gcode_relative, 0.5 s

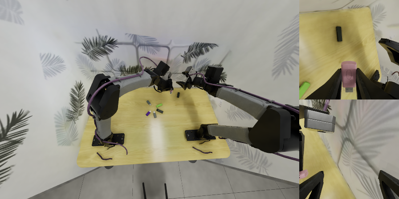R 363 -195 205, 65 66 -38, 76 -58 29, 80. L 304 -124 155, 7 -72 -69, -31 -67 67, 19. Camera -46 61 645, 48 -5 -88, -5 -100 3

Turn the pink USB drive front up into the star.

T1 G91 G1 X-11.5 Y-32.8 Z-97.0 A-24.2 B25.4 C1.4 S79.9
T2 G91 G1 X-10.0 Y61.4 Z-62.3 A32.1 B-1.3 C-0.7 S12.3
